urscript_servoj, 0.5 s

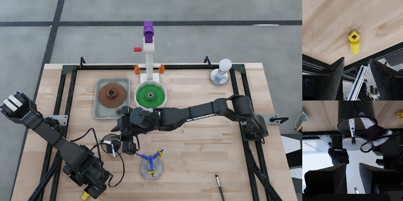R joints 5 125 98 -2 -2 4, -53 160 182, -10 88 -46, -99 -7 7, 23. L joints -38 93 55 -43 28 -93, -249 283 74, -46 17 -87, -57 -81 15, 43. Camera -294 4 1020, 42 1 -91, 0 -100 -1
servoj([0.0786, 2.1836, 1.7186, -0.0290, -0.0333, 0.0643]) # right
rq_move(180) # right
servoj([-0.6682, 1.6151, 0.9535, -0.7544, 0.4852, -1.6171]) # left
rq_move(117) # left

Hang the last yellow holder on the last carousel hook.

rq_move(178) # right
servoj([-0.7334, 1.7464, 0.9796, -0.6798, 0.4982, -1.8665]) # left
rq_move(116) # left
